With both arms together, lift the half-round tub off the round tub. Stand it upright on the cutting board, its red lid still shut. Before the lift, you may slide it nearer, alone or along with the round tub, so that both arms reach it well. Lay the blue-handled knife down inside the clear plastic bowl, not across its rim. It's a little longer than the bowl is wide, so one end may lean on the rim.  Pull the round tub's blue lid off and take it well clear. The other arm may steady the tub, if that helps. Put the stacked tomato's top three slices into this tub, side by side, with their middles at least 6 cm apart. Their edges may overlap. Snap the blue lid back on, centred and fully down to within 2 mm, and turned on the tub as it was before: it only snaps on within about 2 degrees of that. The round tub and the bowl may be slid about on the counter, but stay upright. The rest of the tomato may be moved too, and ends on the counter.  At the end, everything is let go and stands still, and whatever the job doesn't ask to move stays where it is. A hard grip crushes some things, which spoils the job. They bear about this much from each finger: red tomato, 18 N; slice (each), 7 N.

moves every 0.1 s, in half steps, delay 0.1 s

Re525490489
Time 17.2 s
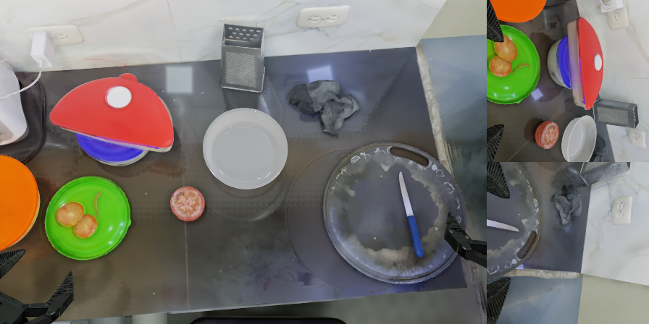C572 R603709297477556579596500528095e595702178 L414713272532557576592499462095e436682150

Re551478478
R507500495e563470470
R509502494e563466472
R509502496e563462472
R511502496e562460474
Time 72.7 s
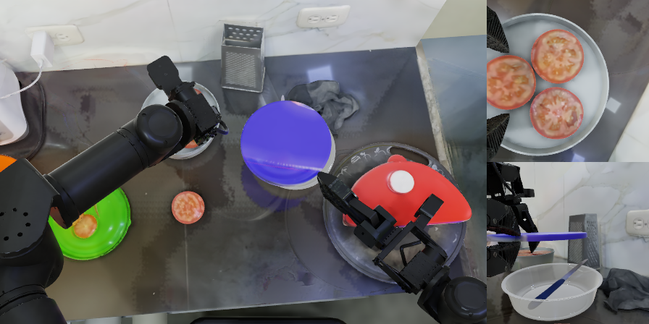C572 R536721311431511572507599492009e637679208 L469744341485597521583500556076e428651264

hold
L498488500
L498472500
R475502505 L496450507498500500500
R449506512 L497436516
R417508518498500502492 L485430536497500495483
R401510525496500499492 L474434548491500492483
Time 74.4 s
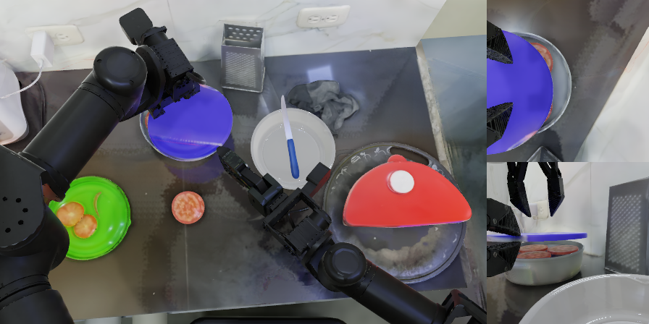C572 R483730328431518571511598486009e593701227 L462725350490598514582501557051e432643268

R465518532
R483524515
R493528503
R496522499
R501512494
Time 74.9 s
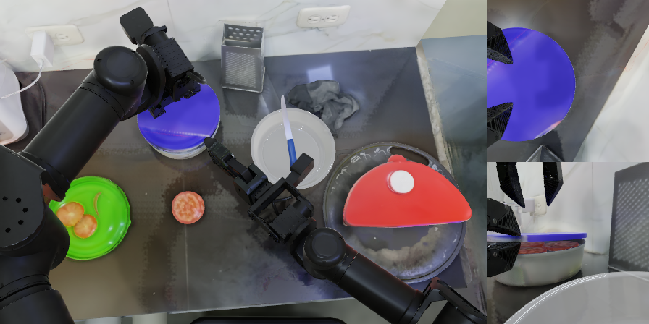C572 R477734334431517571510599486009e584700232 L462725350490598514582501557051e432643268

R508510491
R511508488e521496506
R511508488e523494507
R508508491
R505508495
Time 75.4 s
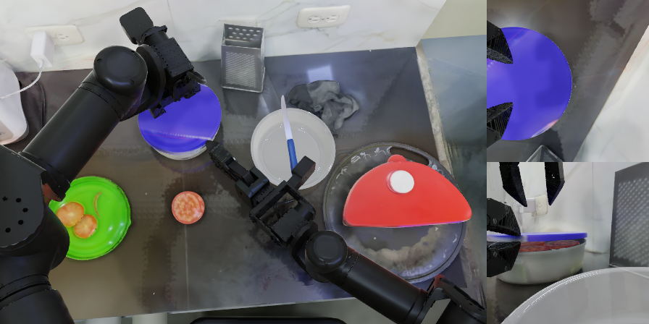C572 R478735332431517571510599486009e586699233 L462725350490598514582501557051e432643268

R503508496
R502506498
R502506498
R502506498
R500506498
R500504498
R500504498
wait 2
R500502500500500500514
R500502500500500500507
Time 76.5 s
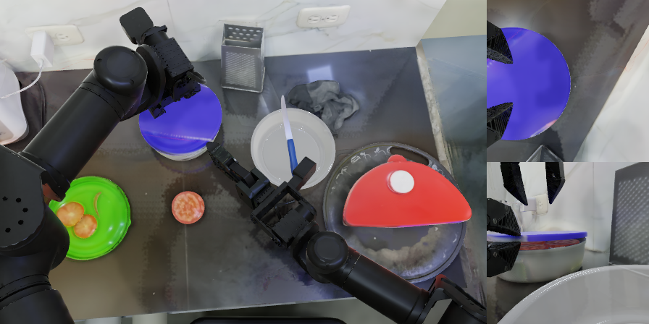C572 R479735332431517570510598486009e587699233 L462725350490598514582501557051e432643268

R500498500500500500505
R500494502
R500494502
R500496502
R502496500
R505496497
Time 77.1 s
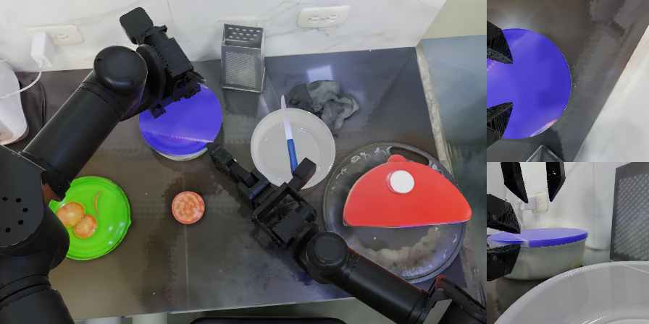C572 R479736332431518570511598486015e588700232 L462725350490598514582501557051e432643268

R518496483500500500509 L502520498
R528496471500500500509 L503540496
R530498471500502500527 L501552494
R527498475498502500523 L498554491
R513498484498500500516e521496496 L497534493
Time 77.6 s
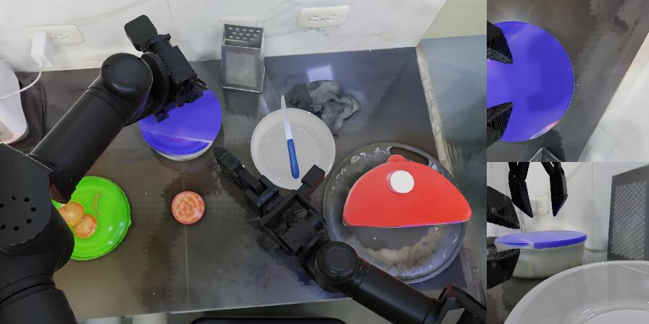C572 R483734327431517571510598486033e592700229 L463731350490598515583500556051e433645268

R507500495500500500506e511496504 L497516495
L498504500
L498504500
L498504500
L498504500
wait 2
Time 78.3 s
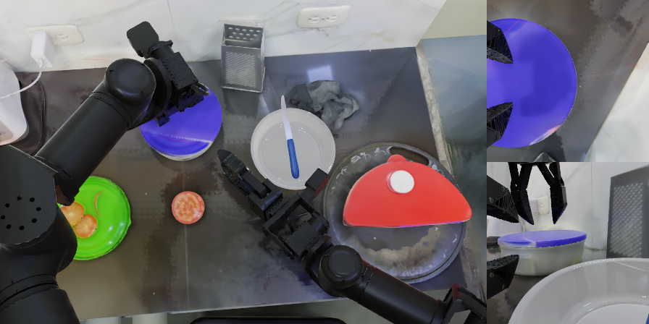C572 R485734326431517571510598486043e595700228 L463734349490598514583500556051e434646268

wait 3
R505492495500500500507 L497508504505500505500
R511486488500500500507 L497516505511500508500
R518480479500500498517 L500524500511502508500
R525474476500500498514 L498528500509500506500
R527470475500500500521 L499526496
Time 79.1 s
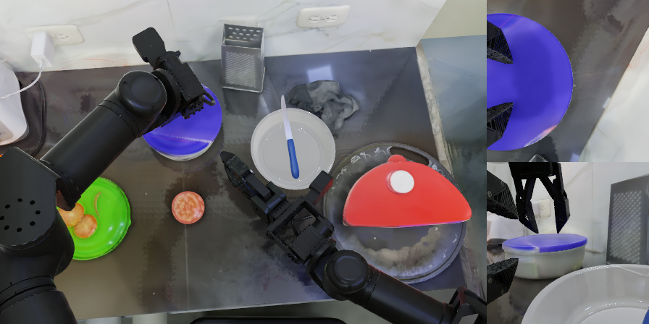C572 R487730323431517571510598486055e599699227 L463737351485597521583501556051e432648267

R527472475500500500515 L496522491
R523478478500500500517 L496520489
R520482484500500500511 L495524487
R512492492500500500507 L495522487
R507498497 L495518487
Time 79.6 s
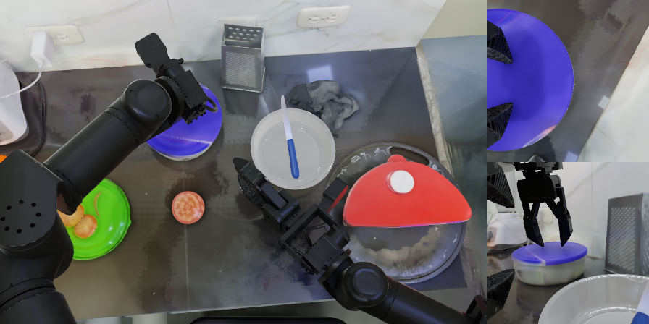C572 R492724318431517570510598486079e606698223 L463739351484596524582499557052e432649267

L494514489
L494514489
L495500493
L496486497
L493454486498500502510
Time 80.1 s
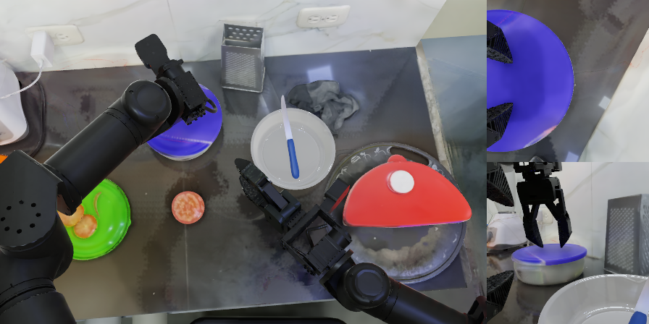C572 R492724318431517570510598486080e607698223 L463740351484596523582500557052e431649266

L492424480500500500510
L488416469502500498529
L484420460502500498524
L485436460502502498530
L490446469502500498519
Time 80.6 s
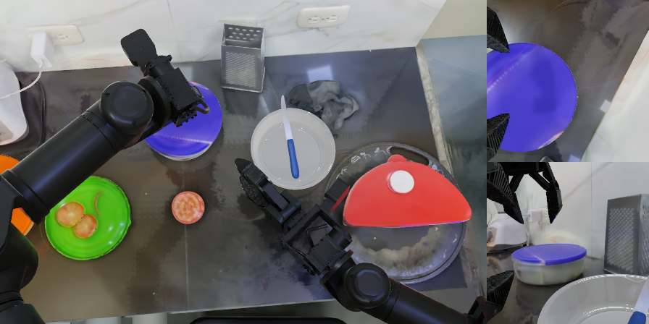C572 R493724318431517571510599486080e607698223 L460724342484596522583501556079e422643262

L495470483500500500512
L499486496500500500505
L500494500
L500496500
L500496500
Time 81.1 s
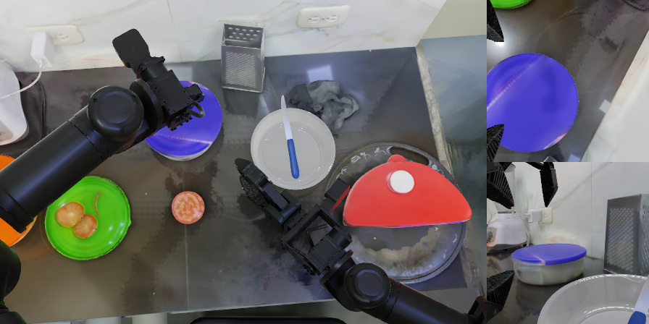C572 R493724318431517571510598486080e607698223 L459719339484596522583501556095e418641259

L500496500
hold
hold
hold
hold
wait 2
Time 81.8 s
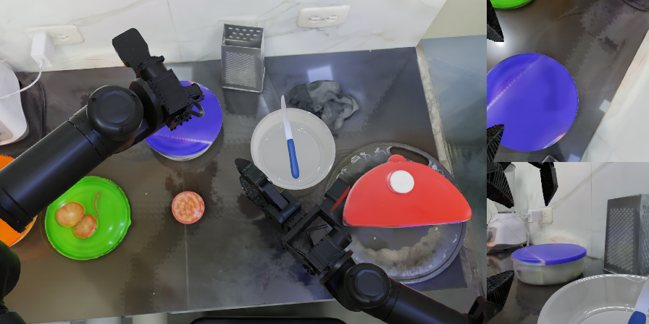C572 R493724318431517571510598486080e607698223 L459719339484596522582501557095e417641259

hold
hold
hold
hold
hold
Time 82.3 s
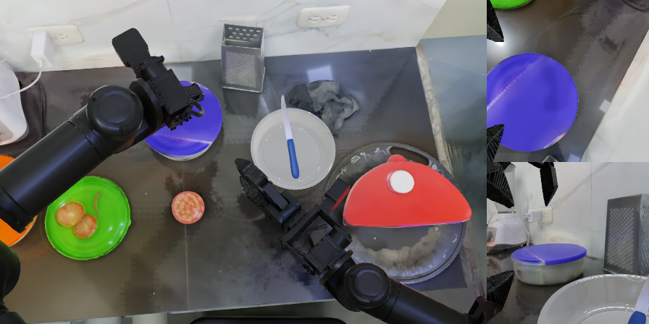C572 R493724318431517571510598486080e607698223 L459719339484596522583501557095e417641259

hold
hold
hold
hold
hold
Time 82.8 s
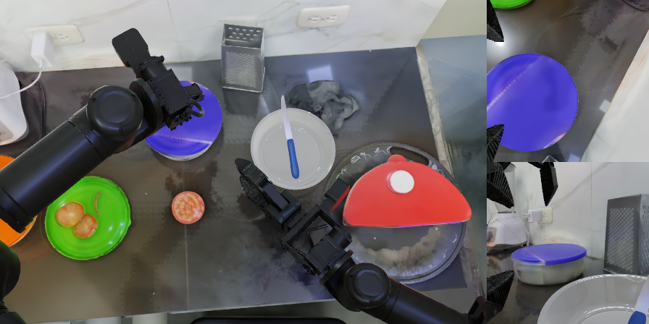C572 R493724318431517571510598486080e607698223 L459719339484596522583501557095e417641259

done
